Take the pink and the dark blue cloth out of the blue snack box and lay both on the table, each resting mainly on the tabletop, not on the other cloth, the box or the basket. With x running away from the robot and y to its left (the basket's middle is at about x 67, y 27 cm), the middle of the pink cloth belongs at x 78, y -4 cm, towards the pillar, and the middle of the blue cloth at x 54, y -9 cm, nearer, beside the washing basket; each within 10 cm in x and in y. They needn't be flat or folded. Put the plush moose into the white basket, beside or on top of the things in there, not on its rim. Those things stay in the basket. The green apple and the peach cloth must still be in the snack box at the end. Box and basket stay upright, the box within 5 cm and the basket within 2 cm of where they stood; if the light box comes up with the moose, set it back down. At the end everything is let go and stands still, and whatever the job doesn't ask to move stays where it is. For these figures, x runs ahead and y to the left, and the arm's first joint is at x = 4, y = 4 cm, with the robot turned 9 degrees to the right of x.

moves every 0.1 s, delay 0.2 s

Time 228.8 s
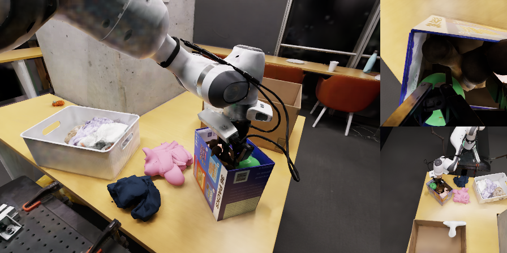C531 R541611377503600502450500587049e445503314

R498501498
R499501498
R499501499500500500460
R499500499500500500460
R499500499500500500460
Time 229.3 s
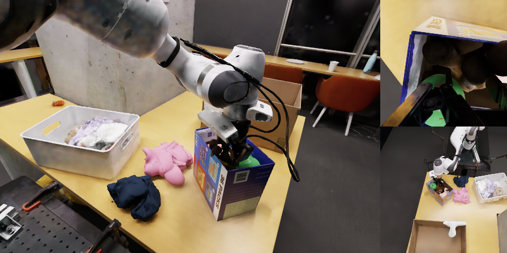C531 R541611377503600501450500587046e445503314

R500500500500500500464
R501500500500499500469
R501500500500499499471
R501500500500499499473
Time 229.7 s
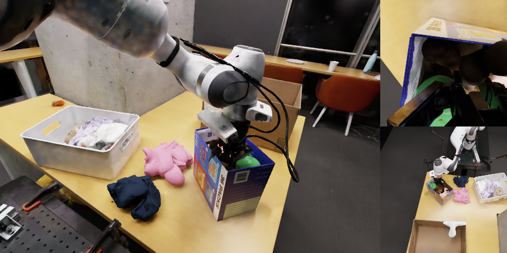C531 R540611376502600501450500587027e445503314

R501500500500499499473
R501500500500499499474
hold
hold
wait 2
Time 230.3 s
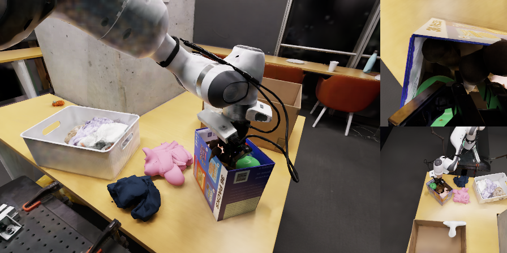C531 R540611376502600501450500587025e445503314

R501491501
R501482502
R500474505
R499469508
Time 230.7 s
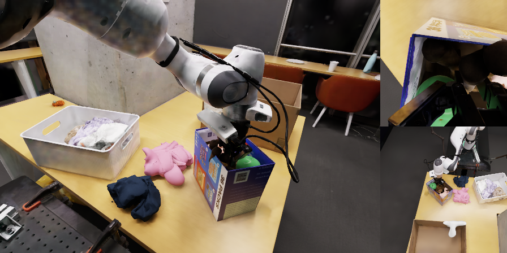C531 R540611377503600502450500587025e444502314

R496468512
R495467516
R494469520
R495470523
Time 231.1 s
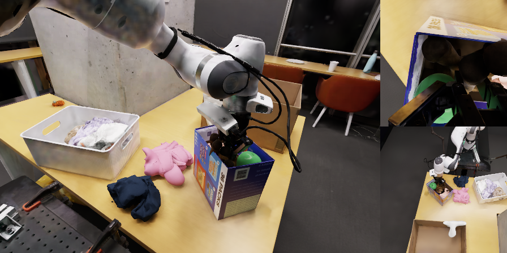C531 R540605379503600503449499586025e443500313

R495473523
R495477523498503501490
R496478522498503501490
R497479522498503500490
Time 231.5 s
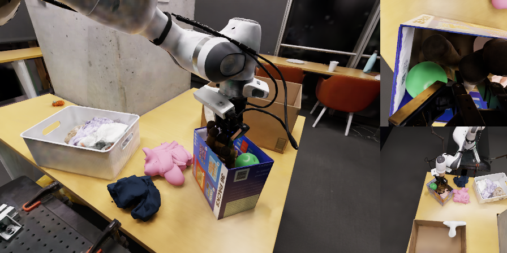C531 R537597385503600503448499585025e441498314

R498475520498502500490
R498472517498502500490
R498462511498503499490
R498453505499503499490
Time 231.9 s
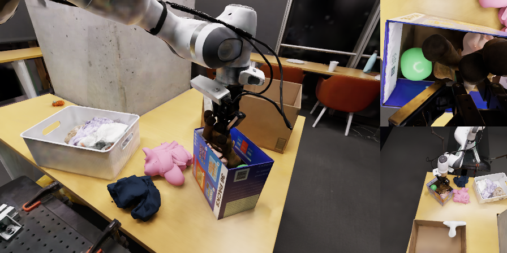C531 R534590391503600504448498585025e440498316

R495442499499503499490
R492434494498502500490
R489431490498502500490
R487430489498503500490
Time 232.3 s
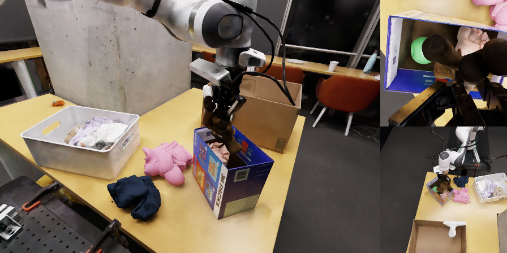C531 R534578393504600505448498585025e438494315

R491452492497503500490
R494473494497503500490
R498492497497503500490
R501502499497502500490
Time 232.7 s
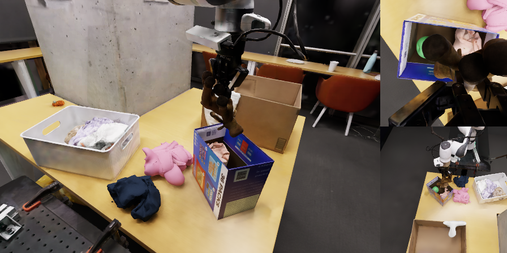C531 R530557390504600505448498585025e434487311

R501504499497502500490
R501503500497502500490
R502502501498502500490
R503501502
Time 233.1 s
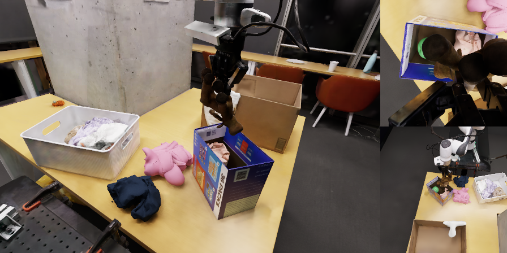C531 R530557390504600504448498586025e434486311

R504499502
R504498501
R503498501
R502499501
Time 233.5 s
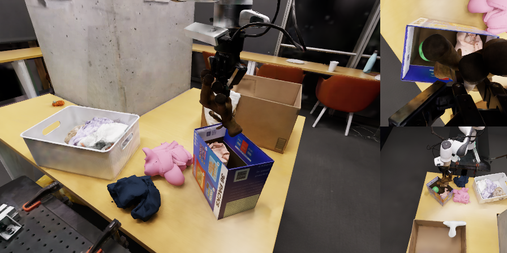C531 R530558390504600503450499586025e434487311

hold
hold
hold
hold
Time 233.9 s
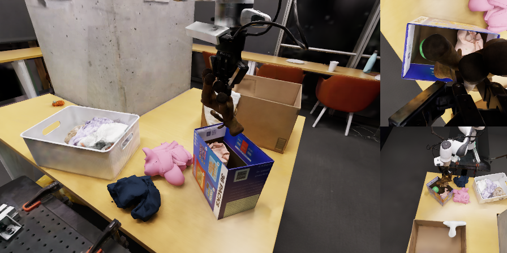C531 R530557390504600503450500586024e434488312

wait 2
R485501503501493500490
R470501507502487500490
R465502508503485500490
R456501508504481500490
R450500506505479501490
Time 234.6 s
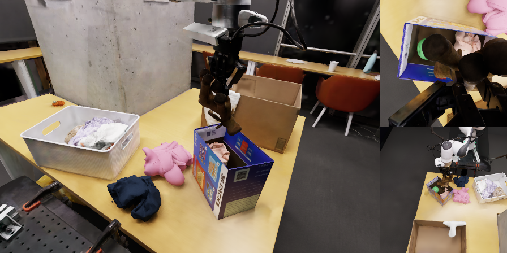C531 R528558392504600503445500584024e433487312

R454499503504481501490
R451499502505479501490
R448499503505478500490
R454500502505480500490
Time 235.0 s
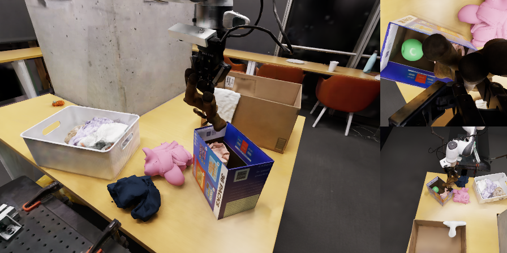C531 R516559396502600506430497572024e427481310

R450501503506480500490
R448501503506478500490
R453501502506481500490
R450500503506480501490
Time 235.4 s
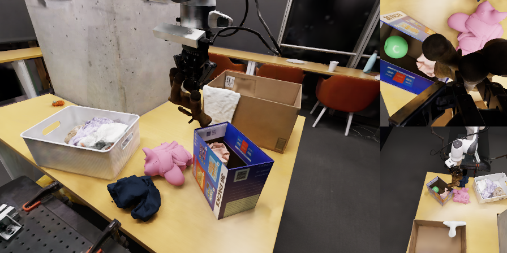C531 R506559398500600508419495559024e423476307

R447500505507479501490
R453499504507481501490
R450500505507480501490
R448500505507479501490
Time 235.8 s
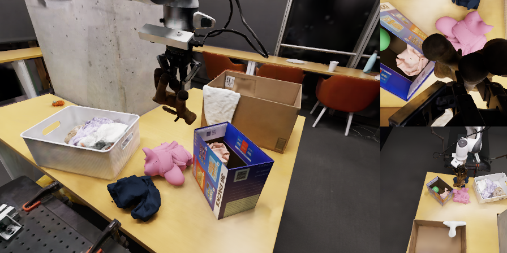C531 R492560401497599511409493540024e418471304

R454500504507481501490
R452499505507480501490
R450499505507479501490
R455499504507482501490
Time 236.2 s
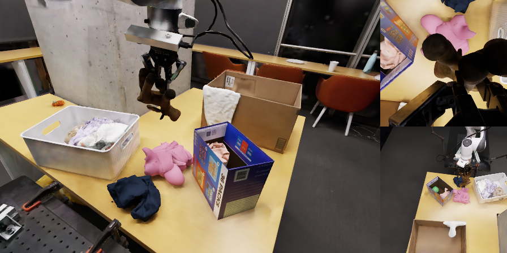C531 R482561404494599513404491525024e415469302

R452499505507481500490
R450500506507479500490
R455499504507482500490
R453499505507481501490
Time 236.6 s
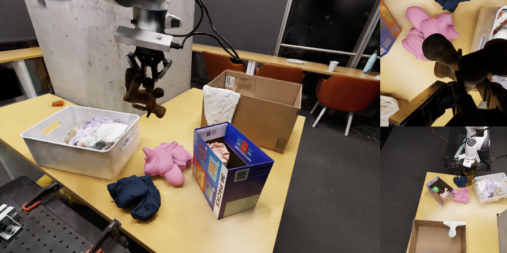C531 R470561407490598514401489506024e411467300

R451499505507479501490
R457499503507482500490
R455500504507481500490
R452500505508480500490
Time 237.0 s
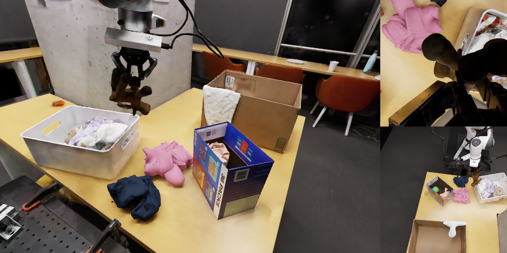C531 R458562409486598515402488487024e408466299

R457499504507482500490
R455499504507481500490
R453499504507480501490
R458499503507482501490
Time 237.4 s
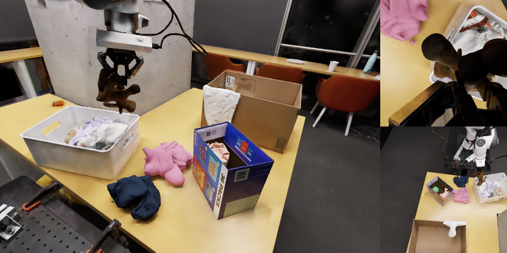C531 R446562412483597516406488468024e406465299

R456500504507481501490
R454500505507480500490
R459499504507483500490
R456499504507482500490
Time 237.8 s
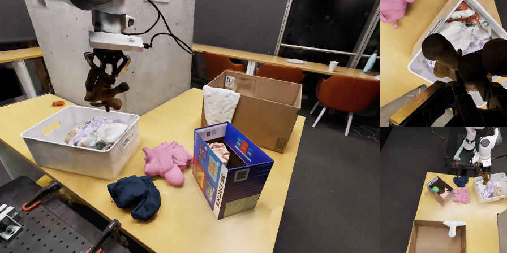C531 R434563415478596515414488451024e404464299

R454499505507480501490
R460499503507482501490
R458500504507481501490
R455501505507480501490
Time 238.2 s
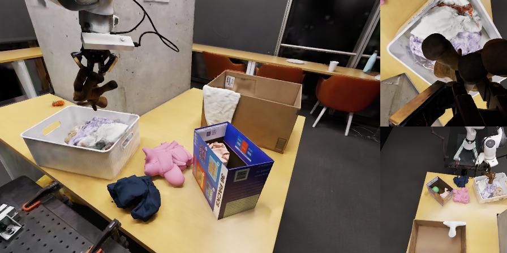C531 R422563418475596514424490436024e402464300

R460501504506483501490
R457502506506482501490
R455504507507480502490
R460504507506482502490
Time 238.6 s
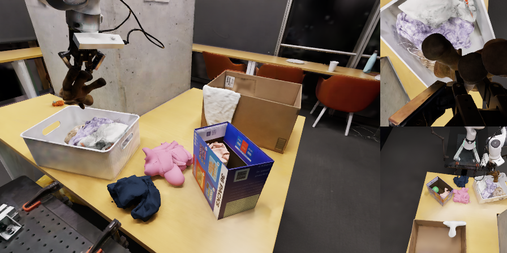C531 R411563420473595513437492423024e401464300

R458508509506481502490
R457511510506480502490
R463510511506482502490
R462515513507481502490
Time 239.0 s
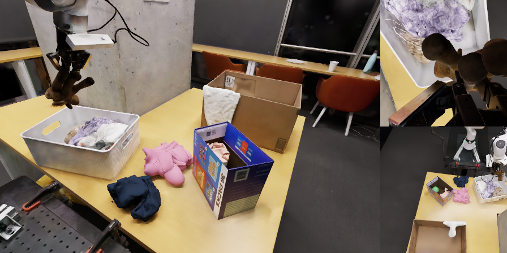C531 R399565421470595510453494412024e399465302

R462519515507480502490
R468518513506482502490
R470525513505487502490
R473530513505491501490
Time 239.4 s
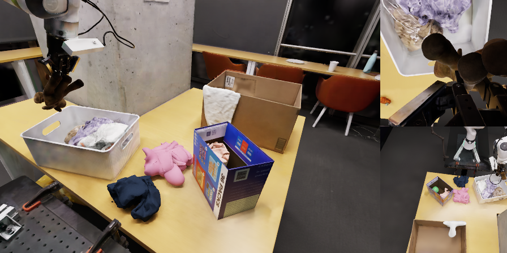C531 R386570423466594506472496404024e399467306

R474535513505493500490
R477541510504495500490
R481545508503496500490
R485547505503497499490
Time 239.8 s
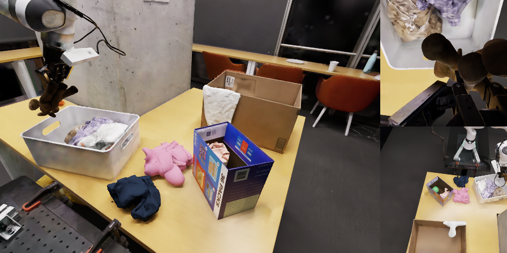C531 R380578425465593506478497403024e400470311

R490535503503498499490
R494535501503498499490
R497537500504498499490
R498542499504498499490
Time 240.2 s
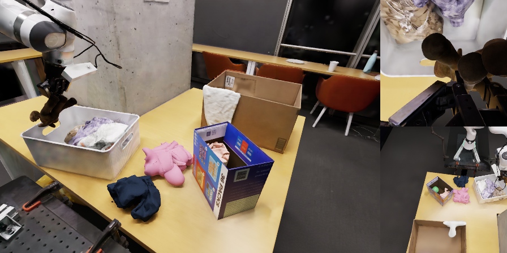C531 R375591427464593505479497402024e401475318

R498534498503498499490
R498536498503498499490
R499538499503498498490
R500540499503498498490
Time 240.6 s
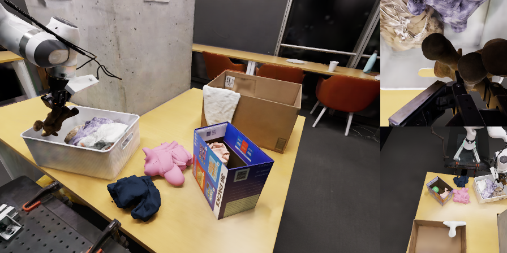C531 R375602427464593505479497402024e403480323

R500534499503498498490
R500531499503498499490
R500525500504498499490
R500521501504498498490
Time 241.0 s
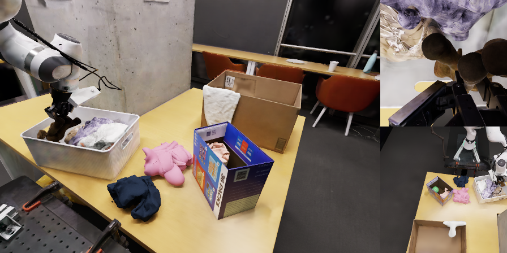C531 R374615427464593505479497402024e405485327

R500518502503498498490
R500515502503498498490
R500511503503498499490
R501509503503498499490
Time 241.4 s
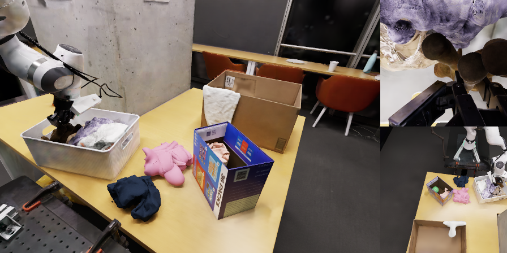C531 R374621426464593505479497402024e405488330

R502509503503498499490
R502510502503498498490
R502511502504498498490
R502509502504498498490
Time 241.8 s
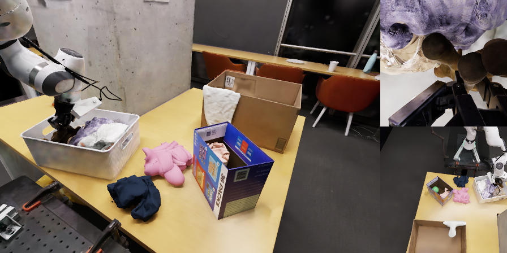C531 R374624427463593505479497402024e406490331

R502506501503498498490
R503503501503498498490
R503501501503498498490
R503500501503498498490
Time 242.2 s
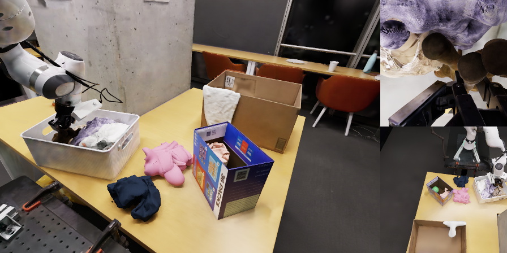C531 R374626427464593505479498402024e406491332

R502500501503498498490
R502500500502499499490
hold
R500501498
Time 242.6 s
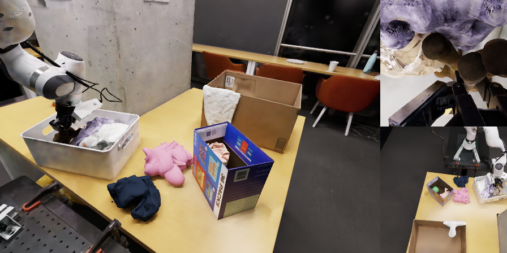C531 R374626427464593507480499402024e406491332

R500501497
R500500497
R500500497
R500500497
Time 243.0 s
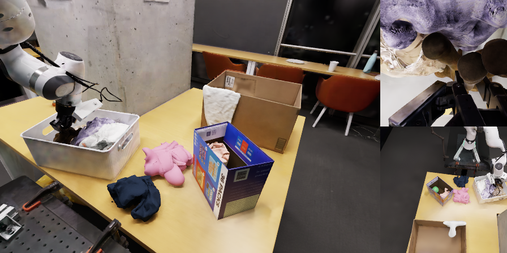C531 R375626428465593507481500402024e406491332

R500499497
R500499497
R500499497
R500499498
R500499498
R500499498
R500499498
R500499498
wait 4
